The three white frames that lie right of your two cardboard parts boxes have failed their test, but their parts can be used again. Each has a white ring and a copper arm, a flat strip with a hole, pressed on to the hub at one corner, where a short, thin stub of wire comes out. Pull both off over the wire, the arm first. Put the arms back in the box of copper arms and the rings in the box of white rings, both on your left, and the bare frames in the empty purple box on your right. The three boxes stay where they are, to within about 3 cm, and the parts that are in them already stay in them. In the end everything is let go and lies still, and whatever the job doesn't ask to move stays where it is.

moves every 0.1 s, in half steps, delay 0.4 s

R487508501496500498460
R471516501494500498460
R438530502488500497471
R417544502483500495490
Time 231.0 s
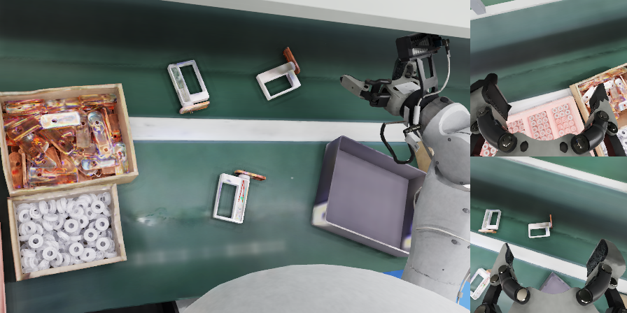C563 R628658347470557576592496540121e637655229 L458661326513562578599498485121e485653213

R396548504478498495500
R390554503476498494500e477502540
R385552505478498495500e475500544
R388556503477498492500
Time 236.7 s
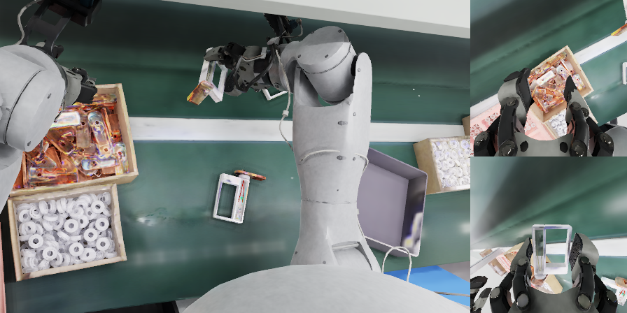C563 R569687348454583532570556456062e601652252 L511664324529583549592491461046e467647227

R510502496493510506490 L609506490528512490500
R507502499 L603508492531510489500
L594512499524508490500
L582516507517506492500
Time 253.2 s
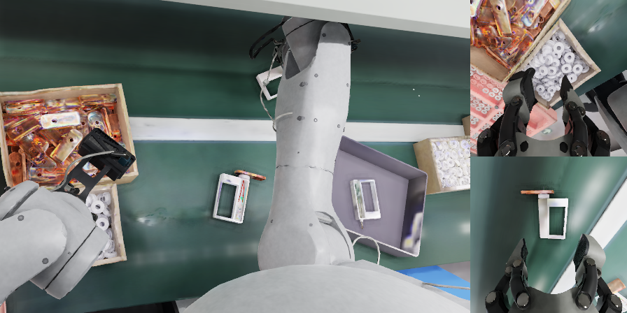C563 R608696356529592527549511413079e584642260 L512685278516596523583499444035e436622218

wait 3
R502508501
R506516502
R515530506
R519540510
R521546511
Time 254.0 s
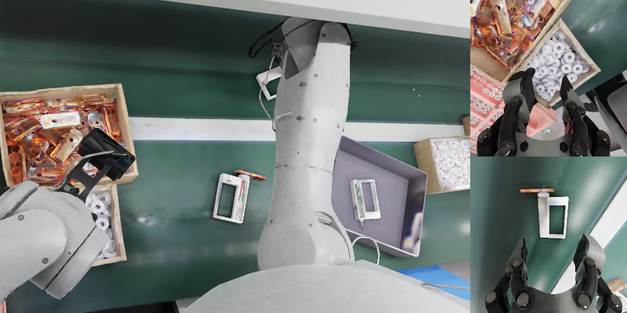C563 R607696356528592527549511413079e585642261 L512685278516596523583499444035e436622218

R521546511e507492518
R518538510e503490519
R508528508
R504516506
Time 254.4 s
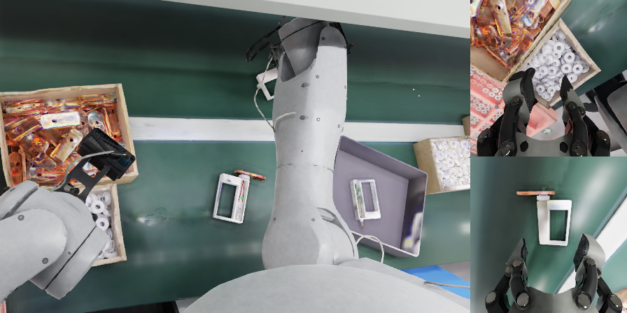C563 R609704358528592527548511413079e586642262 L512685278516596523583499444035e436622218

R507508503
R506504502500500500460
R504502502500500500460
R504500502500500500460
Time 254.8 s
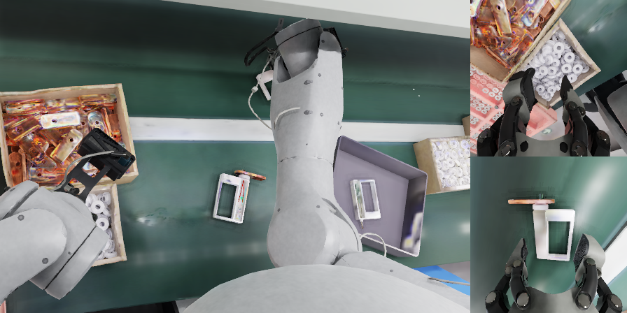C563 R611710359528592527548511413079e587641264 L512685278516596523583499444035e436622218

R504498502500500500460
R504500500500500500460
R504500500501500498460
hold
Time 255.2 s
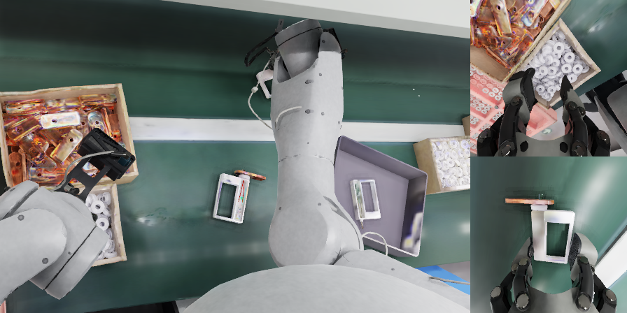C563 R612710360528592527548511413058e588641265 L512685278516596523583499444035e436622218

hold
hold
hold
R500488500 L500500500500500500511
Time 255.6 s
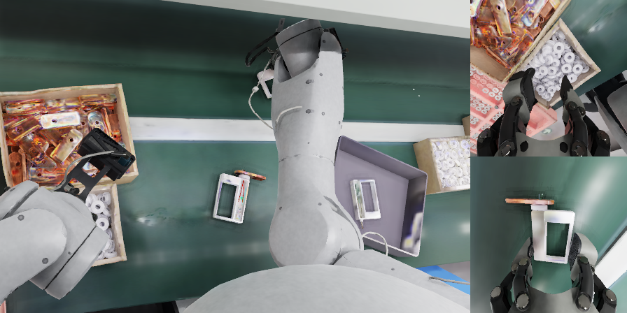C563 R612710360528592527548511413058e588641265 L512685278516596523583499444035e436622218

R498478499 L500500500500500500511
R493458497500492500490 L500500500500500500507
R486444492498486499490
R476444485502464496490 Le491486511
R464450478502444496490 Le489482515
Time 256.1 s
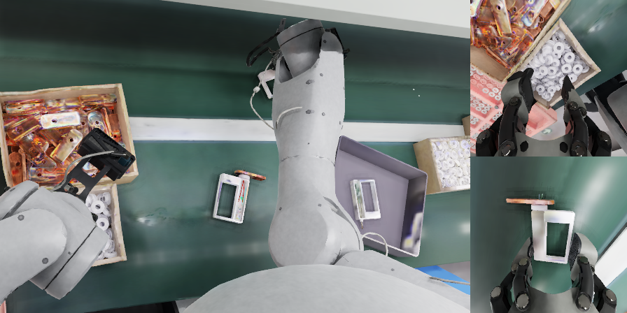C563 R612708359528592527548511413058e588642264 L512685278516596523583499444044e436622218

R460462461500434496490
R458462461501426494490
R456468460505426493490e551544437
R460468461511426494490e565544439
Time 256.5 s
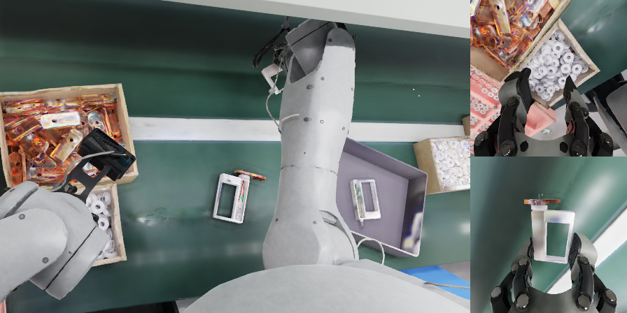C563 R607698357521592533570509429058e588645258 L512685278516596523583499444045e435621219

R468472458517424492490
R465474459520426493490 Le493484512
R463476460524428495490 L509490510504504495500e491482516
R463476460526430496490e575520445 L517482522506510492500
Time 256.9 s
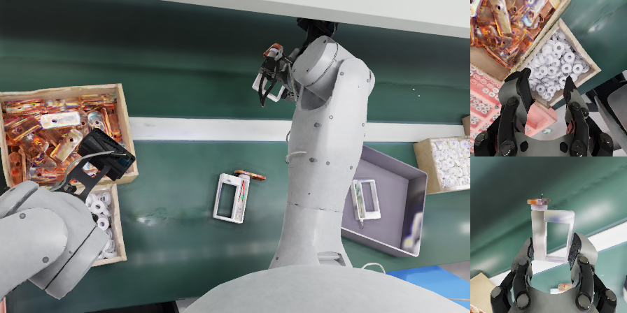C563 R597690349502590543597508478058e593652246 L512685278516596523583499444045e435620220

R463478460532432496490e585514438 L535464541511520483500
R466480462538434497490 L548450562518526477500
R466486457541436500490 L552442572522528474500
R466486457543438501490 L556438574522528474500
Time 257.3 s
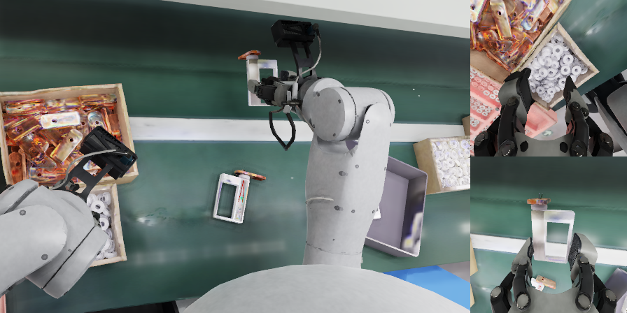C563 R587684341477581553594505533058e606657233 L514683279521595524581498441045e434618222

R466490457548444501490 L558438574526526474500
R463492458551448502490 L559438575529526473500
R463498454556452506490e621462475 L560450564522520479500
R464500457560456508490e621458492 L561460556517514485500
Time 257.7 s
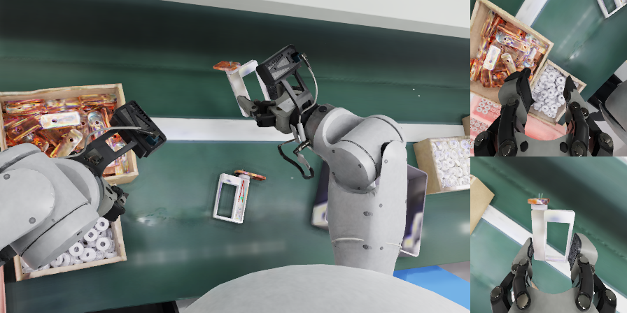C563 R578678334448562559568488573058e623657222 L525672292543585530565494424045e435619225

R464502452562456507490e596462510 L565476541510508491500
R460502451561456509490e566472524 L564492529504502495500e548544540
R471506462545466506490 L548498516e540534528
R485508479525480502490 L533498510
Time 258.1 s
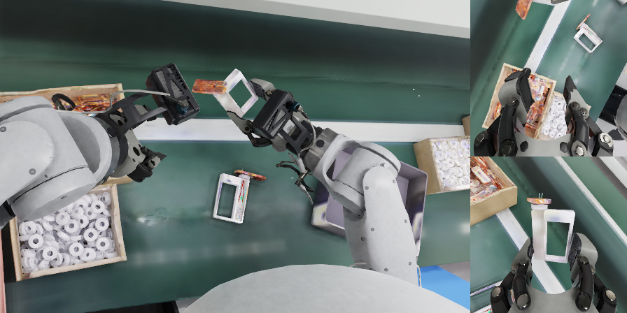C563 R570673328427533559545458579058e640653217 L538661305560572535551499414045e439623232

R493500495513492501490 L515500506
L508500501
hold
hold
